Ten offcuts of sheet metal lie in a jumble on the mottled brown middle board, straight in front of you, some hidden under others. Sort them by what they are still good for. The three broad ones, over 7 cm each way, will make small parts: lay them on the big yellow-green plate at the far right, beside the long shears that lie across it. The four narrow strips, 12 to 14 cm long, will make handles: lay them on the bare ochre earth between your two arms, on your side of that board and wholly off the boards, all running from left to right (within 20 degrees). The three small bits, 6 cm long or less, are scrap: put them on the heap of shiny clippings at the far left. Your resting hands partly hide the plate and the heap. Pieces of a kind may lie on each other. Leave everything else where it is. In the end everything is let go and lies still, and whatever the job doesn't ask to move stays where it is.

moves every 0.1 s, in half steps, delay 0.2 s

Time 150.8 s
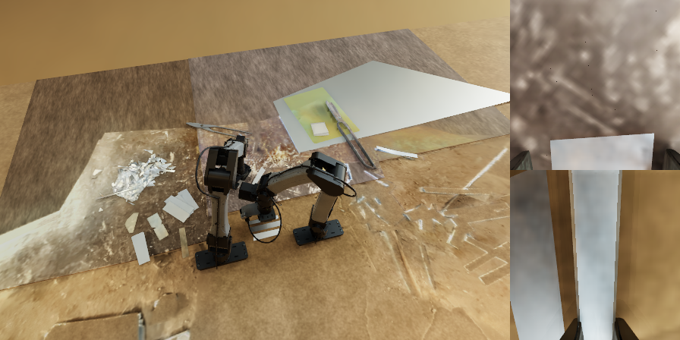C553 R510784398499600499479501598016 L481782442499600499559501581063

R504502499500500500514 L498510498498500500495
R504502499500500500512 L498510498498500500495
R504500499500500500506 L497510496498500500492
R502500500 L497510494498500500492
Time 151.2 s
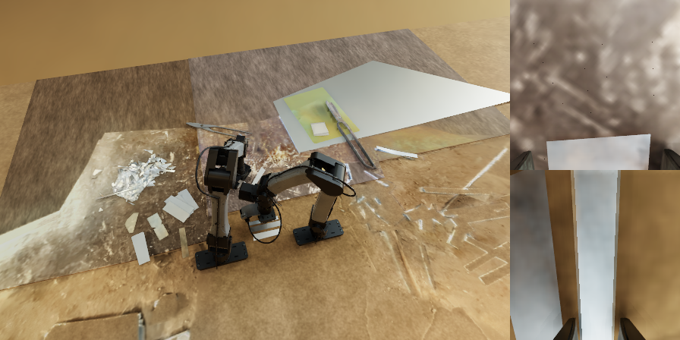C553 R510784398500600499479501598025 L482782442500600499559501581060

L497510494498500500492
L497510494496500501492
L497510494496500501492
L497508494496500501492
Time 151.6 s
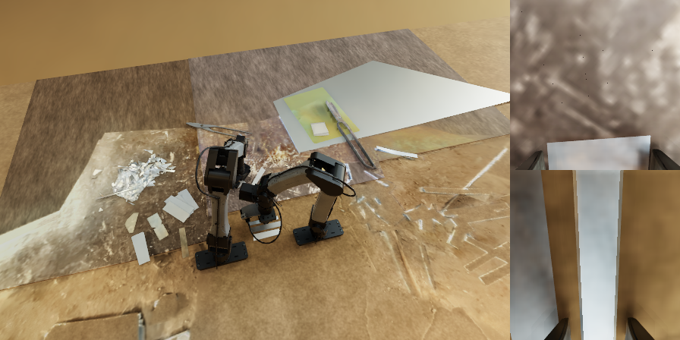C553 R510784398500600499479501598028 L481782442499600500559501581049

L497508494496500501492
L499508494496500501495
L499508496498500500495
R492486501501500508500 L500496500502500500506
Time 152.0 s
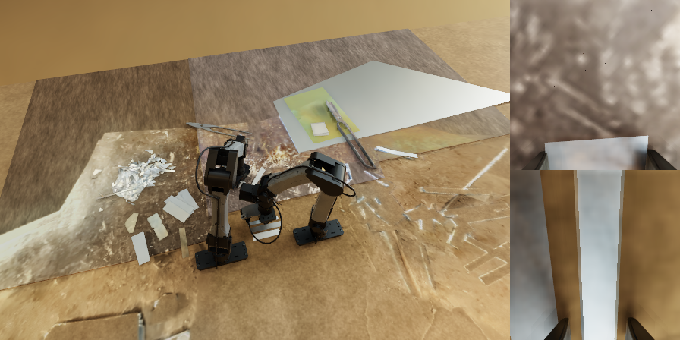C553 R510785397500600499479501598028 L481782442499600500559501581045

R487474504502500514500 L501484504506500499500
R473458507506500521500 L500468512512500498500
R465450508506500525500 L503452520518500497500
R461436511506500525500 L505428528522500496500
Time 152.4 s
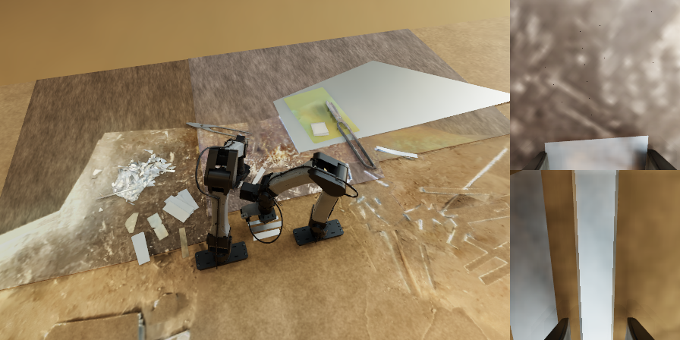C553 R509783398496600500479500598028 L481782442499600500559501581045

R457422511506500523500 L504404536524500496500
R471414507505500515500 L505394528520500497500
R485416505502500510500 L504390524518500497500
R502428500500500502500 L500400512514500498500
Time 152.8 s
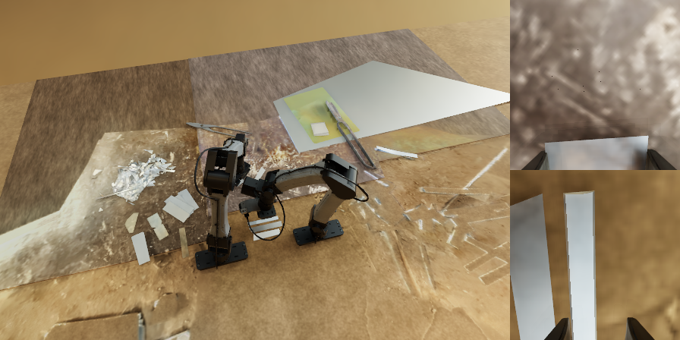C553 R506774399487599502479495598028 L482778443500600503559498581045

R506438497500500500500 L501408506512500498500
R498456500 L502426510514500498500
R488468504501500506500 L503438518516500497500
R485476505501500506500 L503446520516500497500
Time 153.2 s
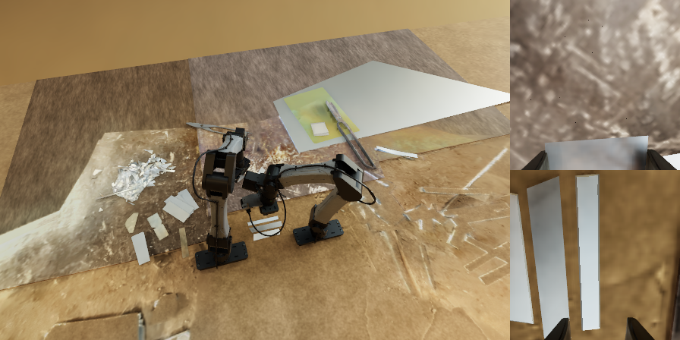C553 R509766398489599502479496598028 L481770442500600501559500581045

R486480502501500506500 L503450520516500497500
R484480503501500506500 L503450518516500497500
R486480502501500506500 L503450518514500498500
R488484502 L503456516512500498500
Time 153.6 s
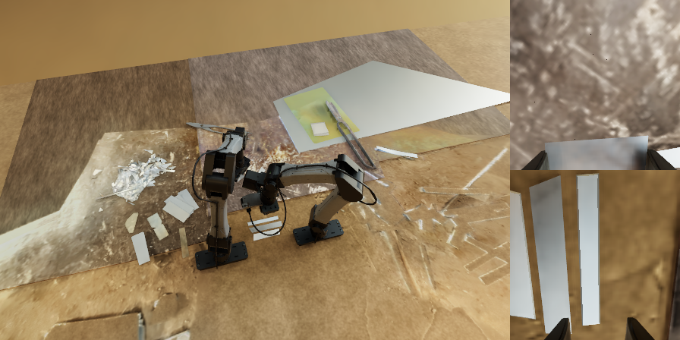C553 R509764398489599502479496598028 L481769442500600502559499581045

R494490501 L500474512508500499500
R498494500 L500492502
hold
hold
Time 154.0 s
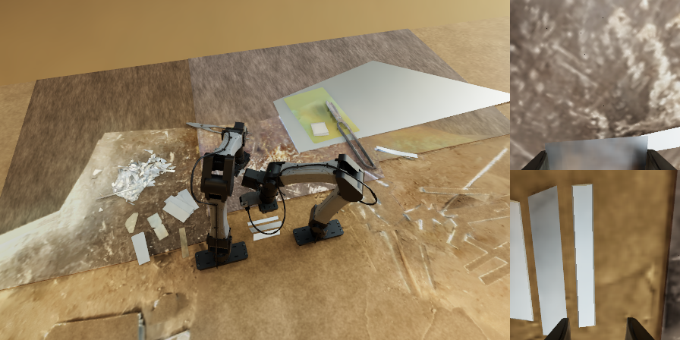C553 R508763398487599502479495598028 L482763444501600508559493580045

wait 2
L474500500
L447500501
L423500499501502504500
L406500497
L407504491499506506500
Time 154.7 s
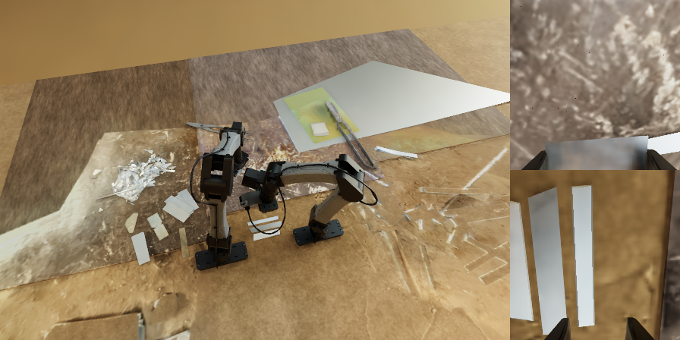C553 R508762398487599502479495598028 L478762445501600508558493581045

L407508487497506507500
L406510485497508507500
L402510486497508507500
L431510487497508507500
